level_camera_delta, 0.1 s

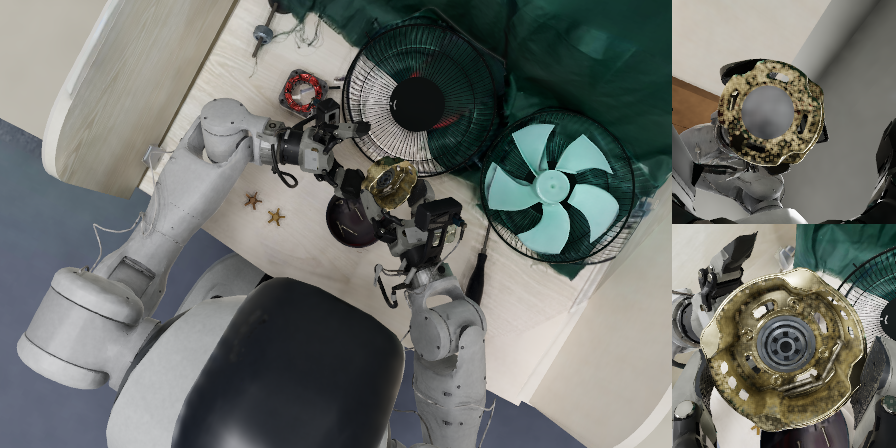R 87 1135 112, -35 20 92, 84 49 21, 97. L 54 1150 156, 98 -11 -19, 4 -78 63, 120. Camera 1387, 0 100 4, 100 0 0

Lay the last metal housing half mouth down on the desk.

R498494506502501503460 L502500500497501499501
